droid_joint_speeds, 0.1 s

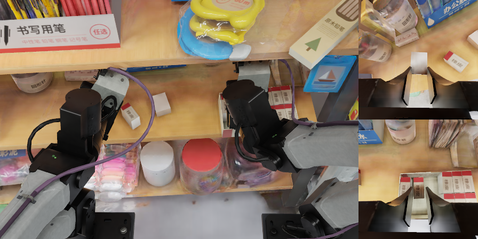R joints 44 71 16 22 34 20, 267 -92 51, 89 7 -46, 9 -100 1, 25. L joints -18 30 6 -2 -17 19, 243 216 74, 91 1 -41, -18 -89 -41, 31. Camera -249 6 853, 51 4 -86, 2 -100 -3

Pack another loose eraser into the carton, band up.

[0.26, -0.59, -0.06, -0.89, 0.27, 0.28, 0.66, -0.38, -0.27, 0.09, 0.24, 0.87, 0.95, 0.77]
